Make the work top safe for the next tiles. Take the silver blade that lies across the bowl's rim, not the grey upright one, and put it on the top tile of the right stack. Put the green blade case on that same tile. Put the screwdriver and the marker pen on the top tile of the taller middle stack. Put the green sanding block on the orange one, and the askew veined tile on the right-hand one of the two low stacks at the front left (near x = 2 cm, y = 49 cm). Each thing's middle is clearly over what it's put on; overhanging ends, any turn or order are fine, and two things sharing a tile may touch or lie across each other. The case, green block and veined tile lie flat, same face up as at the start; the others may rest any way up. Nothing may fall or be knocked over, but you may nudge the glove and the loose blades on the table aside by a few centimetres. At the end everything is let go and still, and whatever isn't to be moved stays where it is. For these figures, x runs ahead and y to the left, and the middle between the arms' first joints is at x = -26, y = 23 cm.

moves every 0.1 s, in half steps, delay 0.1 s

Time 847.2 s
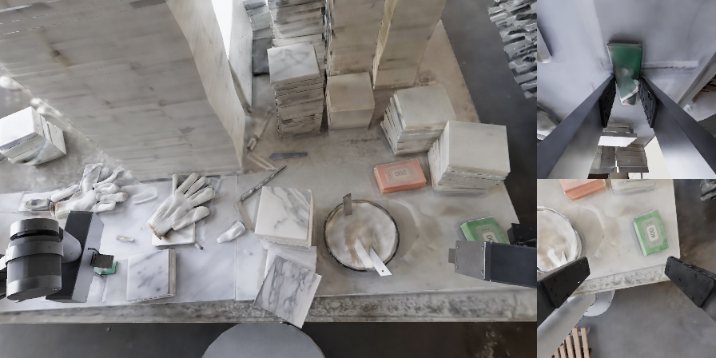C563 R569641277504596526598501482094e574625209 L372673284466594500501500400027e335625255

L536450505500492500490
L566440507500484500490e605504515
L596446508500480500490e634498513
L613458504500478500490
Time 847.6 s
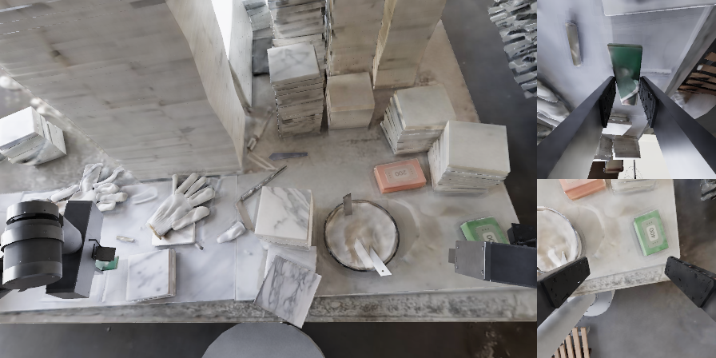C563 R569641277504596526598501482094e574625209 L381662284465594497509500400027e349625257

L619470501500478500490
L622484497500478500490
L626498492500476498490
L625508487500476498490
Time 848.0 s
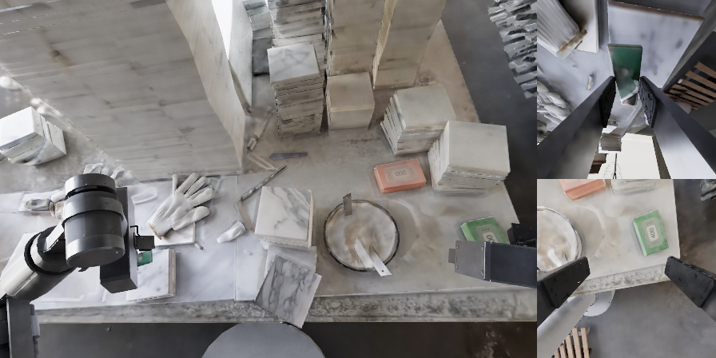C563 R569641277504596526598501482094e574625209 L406658284466593491527500404027e375621259

L619522487500476500490e578466507
L617532484500474500490e569462512
L594534489500480498490
L576536491500484498490
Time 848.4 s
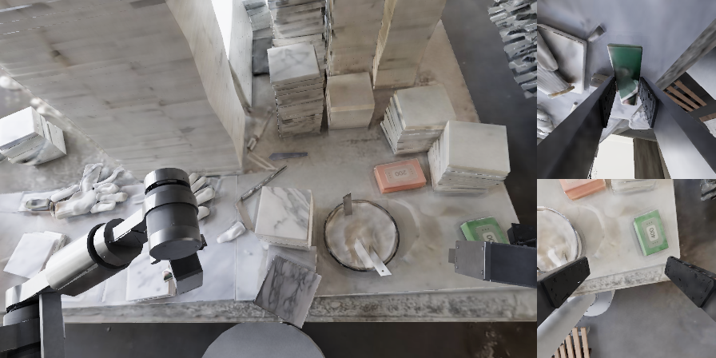C563 R569641277504596526598501482094e574625209 L431663281468594485544500410027e392614259

L545534494500488500490
L523530497
L510530499
L504528501e488498514
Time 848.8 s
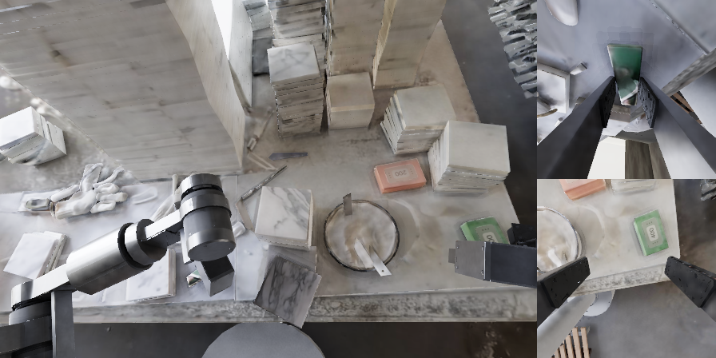C563 R569641277504596526598501482094e574625209 L439670281470594483550500414027e396612259

L500516500e488498514
L498504500
hold
hold
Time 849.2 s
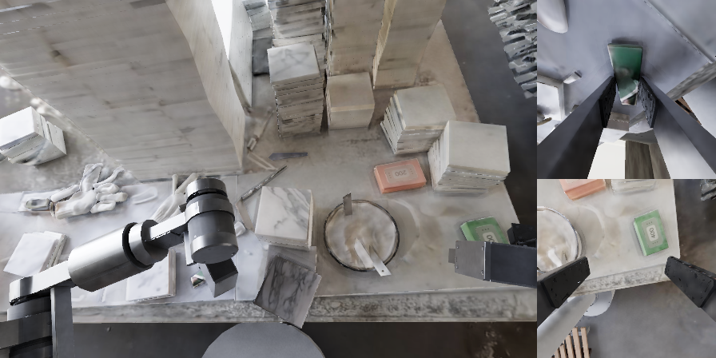C563 R569641277504596526598501482094e574625209 L440673280470594483550500413027e395611261

L500500500500498500518
L500500500500498500518
L500500500500500500511
hold
hold
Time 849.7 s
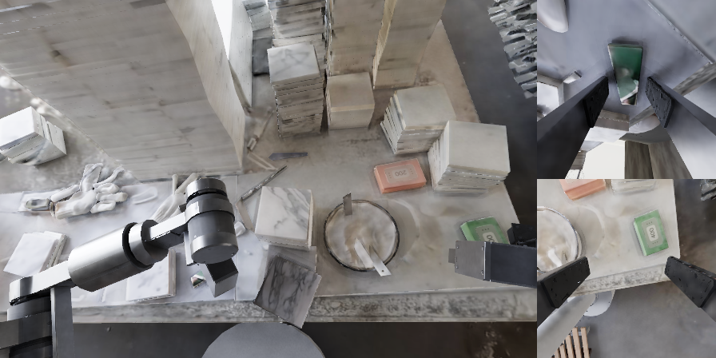C563 R569641277504596526598501482094e574625209 L440673280470594483551500414045e395611261

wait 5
L500480502
L498462502
L473456516501512494500
L449458529500522488500
L421472543501530482500e399520542
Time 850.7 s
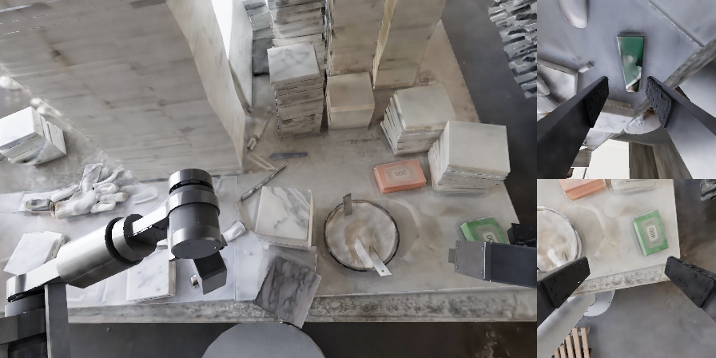C563 R569641277504596526598501482094e574625209 L436666283473595484545498411045e391612263

L400482552501538480500e370520546
L386490550501540480500
L380496548501538480500
L383502540503538478500
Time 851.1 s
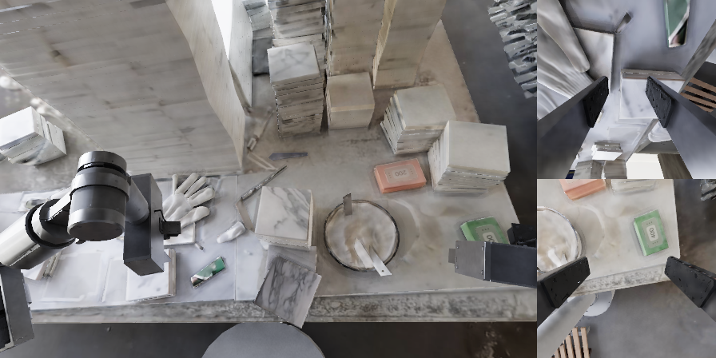C563 R569641277504596526598501482094e574625209 L415662293484598491517494402045e365616270

L380504537505538478500e342506490
L389504529507534481500e356502478
L404504521508528483500
L432504513506520489500
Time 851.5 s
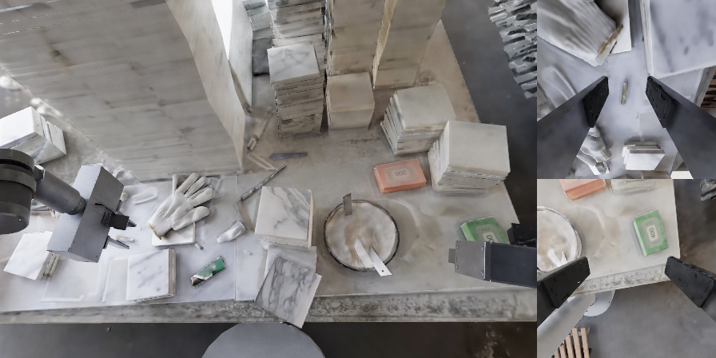C563 R569641277504596526598501482094e574625209 L392662300498600498488497401045e335616270

L452504509503512494500
L479502503501506496500
L492500501
hold
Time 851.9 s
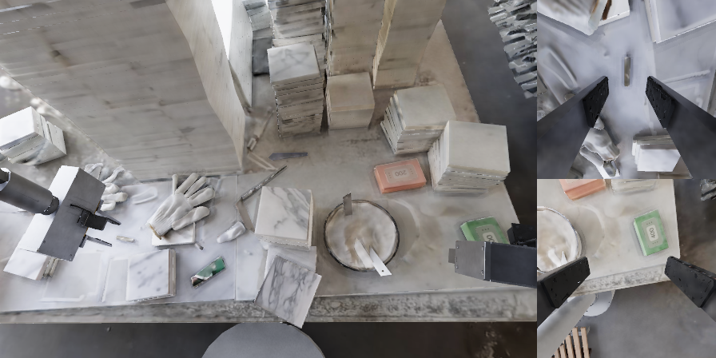C563 R569641277504596526598501482094e574625209 L383662302502600499480500402045e321614267

hold
hold
L506514499499500490491
L512528498497500481491
L513538496495500479489
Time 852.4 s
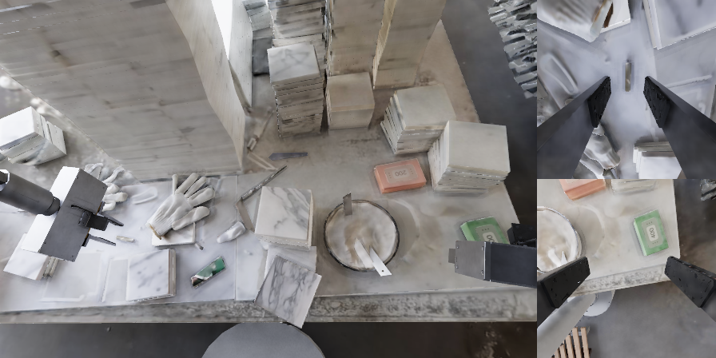C563 R569641277504596526598501482094e574625209 L385664302508600499480501402038e319615265

L513540496495502479491
L507536497496500487500
L500530498
L500516500500500500471
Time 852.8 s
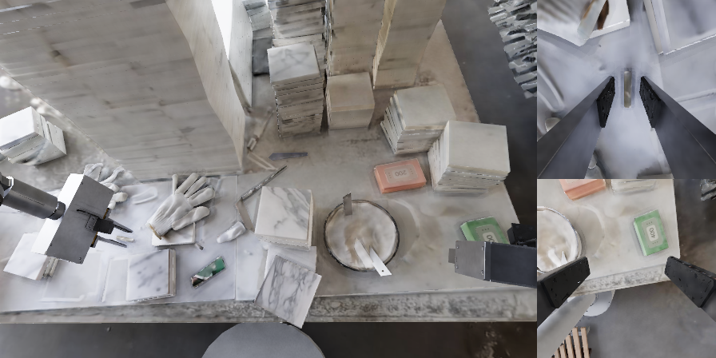C563 R569641277504596526598501482094e574625209 L387672301520598496479500402029e314617259

L500504500500500500471
L500500500500500500490
L500500500500500500492
L500500500500500500492
L498500500500500500492
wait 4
L506482501
L512464502
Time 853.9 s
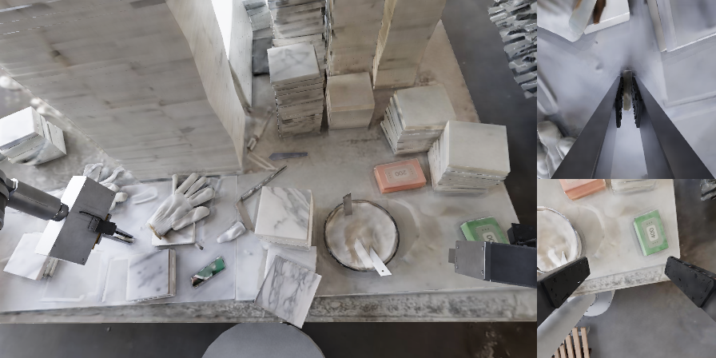C563 R569641277504596526598501482094e574625209 L387673301520598495479500402009e315617259

L548456505498498498492
L580456505496496497492
L600456506497494495492
L610456506497494495492
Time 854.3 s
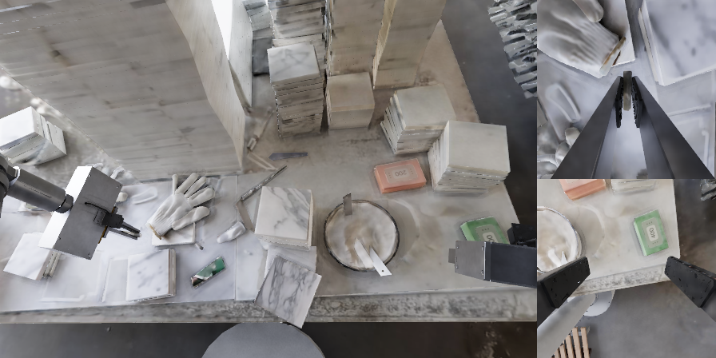C563 R569641277504596526598501482094e574625209 L399664302521598494482498402009e325617265

L615454504499494496492
L617450504499494496492
L615448502501494494492
L613446500501492494492
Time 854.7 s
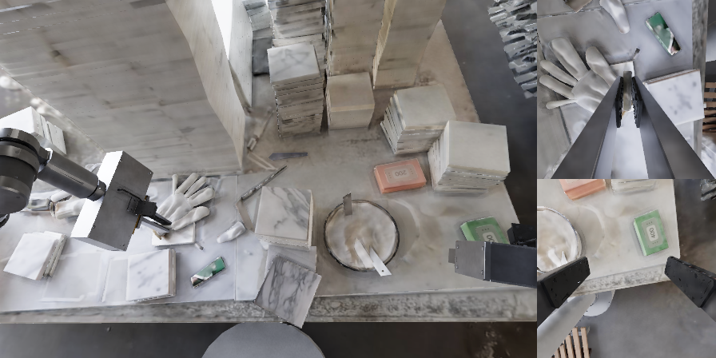C563 R569641277504596526598501482094e574625209 L423654303525597494487497401009e346616272

L614446496501492494492
L616446496503492494492
L612454494503490496492
L616454492501490494492
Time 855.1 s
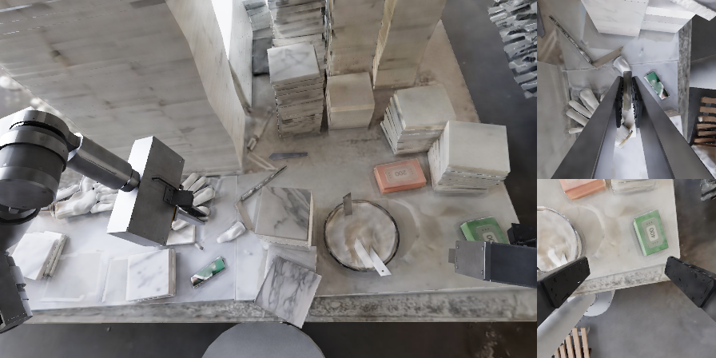C563 R569641277504596526598501482094e574625209 L447644302529596497494498400009e368611276

L619458491501490494492
L619464489503490496492e583456512
L613476490502492498492e571454512
L602486492502492498492
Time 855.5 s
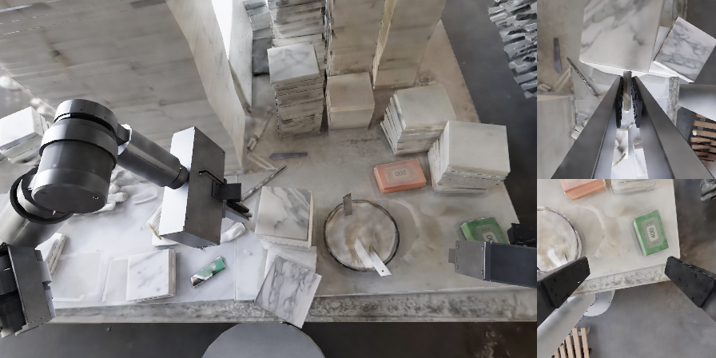C563 R569641277504596526598501482094e574625209 L471636300531595500502499400009e386604277

L572502494500494498492
L543516496500496498492
L518524499e497496506
L506528499e486500510
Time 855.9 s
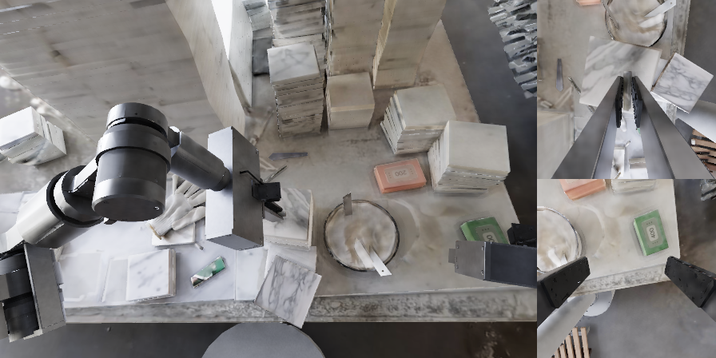C563 R569641277504596526598501482094e574625209 L485637299532595502506500400009e395600276

L498518502
L500504500
hold
hold
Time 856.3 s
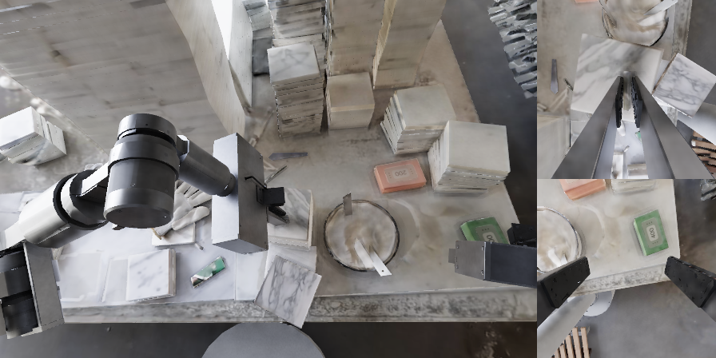C563 R569641277504596526598501482094e574625209 L486640299532595502506500400009e394600277

L498502500500500502518
L498502500500500502518
L500500500500500500508
hold
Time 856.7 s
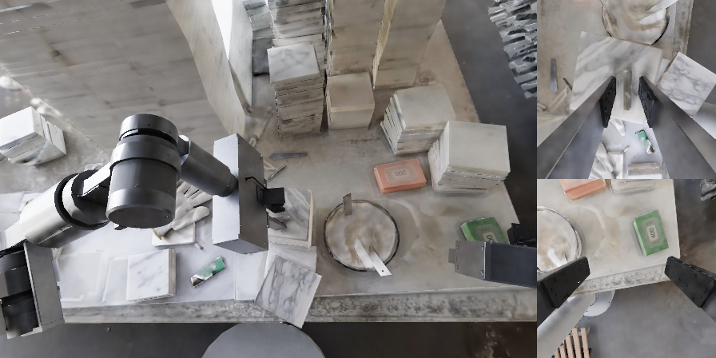C563 R569641277504596526598501482094e574625209 L486640299532595502506500400026e394600277

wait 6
L498480502
L495460503500498498500
L475468519497488490500
L455484532496478483500
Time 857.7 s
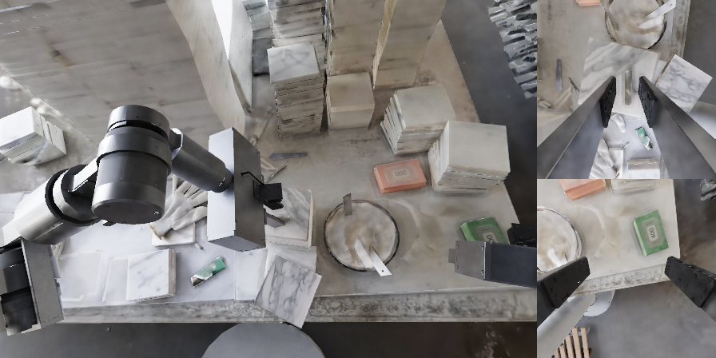C563 R569641277504596526598501482094e574625209 L485635300534594503508500400026e392600278

L428514550499466482507
L410534564503458482507e392564481
L418560567506456485507e398564463
L427584571510456489505
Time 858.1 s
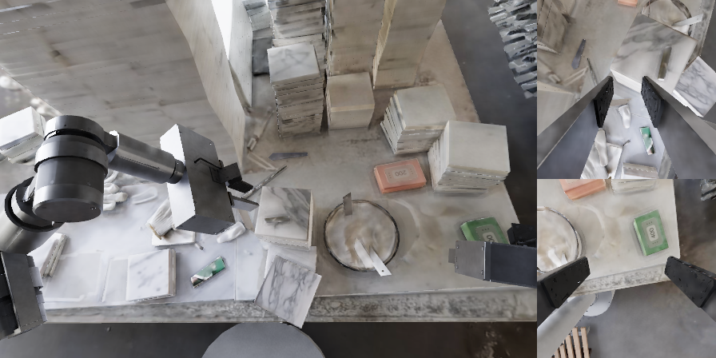C563 R569641277504596526598501482094e574625209 L470639311544589514534498406035e376611274

L449588559510464489500
L469586550510472487500
L481566534509480491500
L487544520507488495500
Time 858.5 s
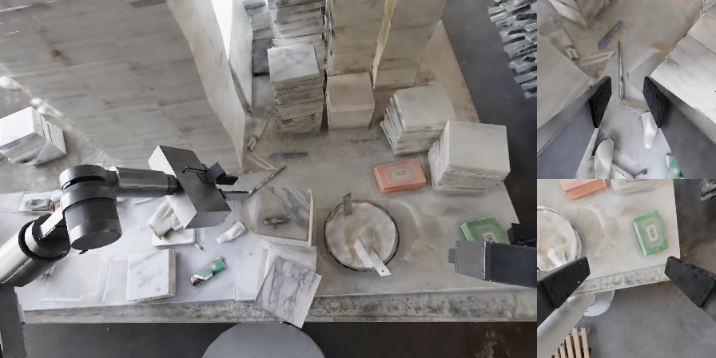C563 R569641277504596526598501482094e574625209 L461656323547583531556500417038e363622262

L495522509503496496500
hold
Le507502493
Le509502493
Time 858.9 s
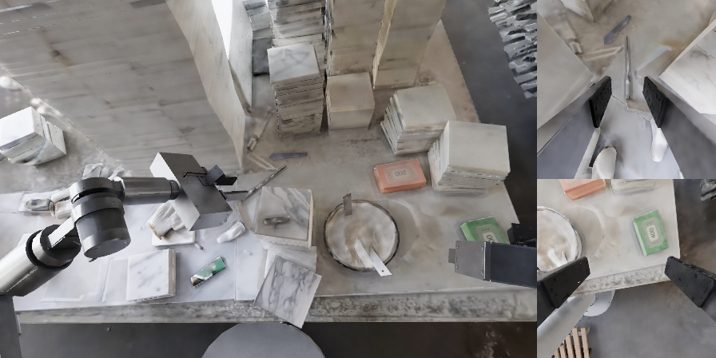C563 R569641277504596526598501482094e574625209 L460659326547581535559500419038e361624258

hold
hold
hold
L508512503
L513526506
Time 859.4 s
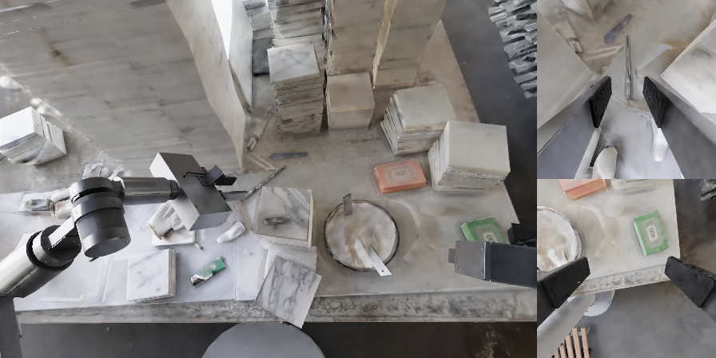C563 R569641277504596526598501482094e574625209 L460660326547581535559500419038e361624258

L517536508500500500491
L521542511500500500491
L515534508
L508526503
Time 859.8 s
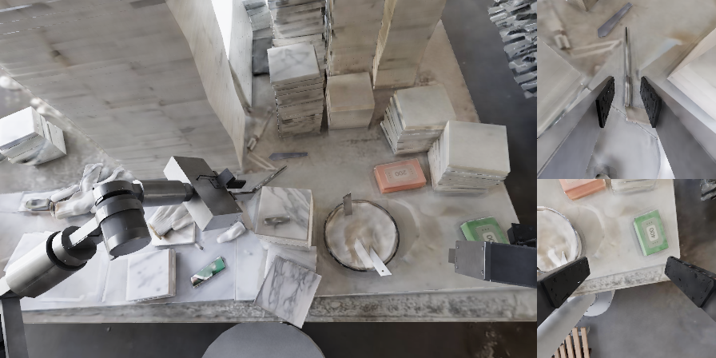C563 R569641277504596526598501482094e574625209 L463668327547581535559500419030e363624257

L506524503
L504524503
L500512502500502500470
L500500500500502500470
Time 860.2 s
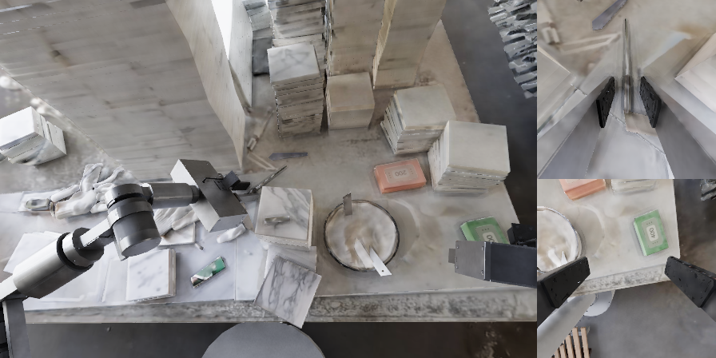C563 R569641277504596526598501482094e574625209 L465672328548581535559500419020e364624256

L495508495498502502490
L496500497500500502494
L498498500500500500494
L500500500500500500494
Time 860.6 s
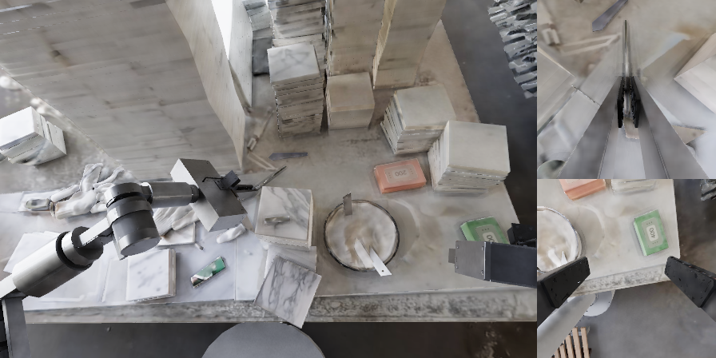C563 R569641277504596526598501482094e574625209 L465671328548581535559500419007e364624257

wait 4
L497480495
L493460493
L498434488502508498494
L503414482502514498494
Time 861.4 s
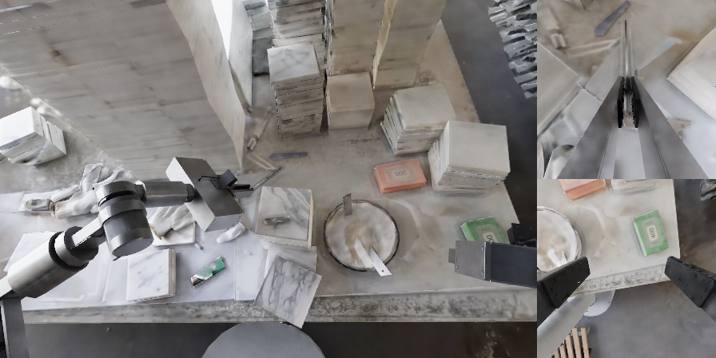C563 R569641277504596526598501482094e574625209 L464666327548581534558500418007e363624258

L513392480504526499494
L523380477506534499494
L537388467504542499494
L547402454500548500494
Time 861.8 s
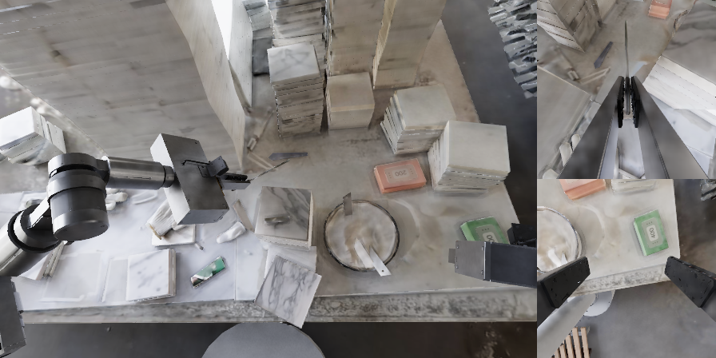C563 R569641277504596526598501482094e574625209 L468643321555579525539502408007e363618268

L549440442498542502494e538460544
L552472435495538503494e546474519
L537502451496524501494
L522516473498512500494
